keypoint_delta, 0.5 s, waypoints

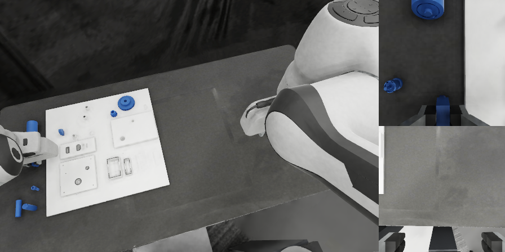R 198 474 228, 2 100 -3, 96 -1 29, 77. L -510 758 232, 0 100 0, 97 0 25, 11. Camera 790, -1 90 43, 100 1 0

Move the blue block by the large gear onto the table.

R500500500496500499504500501 L501504499513499503487500496
